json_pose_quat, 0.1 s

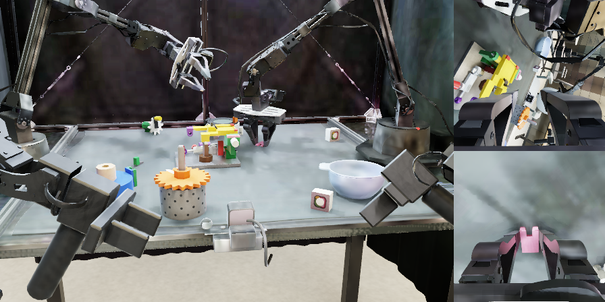R 182 -138 14, 15 -14 -98, 66 75 -1, 23. L 148 25 191, -71 -53 -47, -29 -38 88, 28. Camera -1022 106 369, 95 -11 -30, -12 -99 0
{"right": {"position": [0.182, -0.138, 0.014], "rotation": [0.095, 0.350, 0.931, -0.039], "gripper": 0.023}, "left": {"position": [0.148, 0.025, 0.191], "rotation": [0.445, 0.788, -0.334, -0.263], "gripper": 0.028}}

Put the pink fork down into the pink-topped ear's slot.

{"right": {"position": [0.187, -0.139, 0.020], "rotation": [0.095, 0.355, 0.929, -0.035], "gripper": 0.000}, "left": {"position": [0.148, 0.025, 0.192], "rotation": [0.445, 0.788, -0.335, -0.262]}}
